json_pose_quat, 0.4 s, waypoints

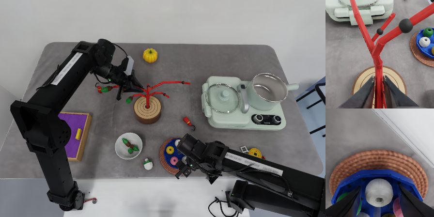R 141 -121 46, 15 13 -98, -66 75 -1, 45. L 386 66 197, -9 -77 -64, -99 11 0, 8. Camera 0 6 770, 46 -4 -89, -1 -100 4
{"right": {"position": [0.141, -0.121, 0.046], "rotation": [0.096, -0.353, 0.930, 0.033], "gripper": 0.045}, "left": {"position": [0.386, 0.066, 0.197], "rotation": [0.318, 0.604, -0.674, 0.283], "gripper": 0.008}}

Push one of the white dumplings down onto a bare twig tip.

{"right": {"position": [0.142, -0.120, 0.046], "rotation": [0.096, -0.352, 0.930, 0.033], "gripper": 0.035}, "left": {"position": [0.385, 0.068, 0.188], "rotation": [0.304, 0.612, -0.679, 0.269], "gripper": 0.000}}
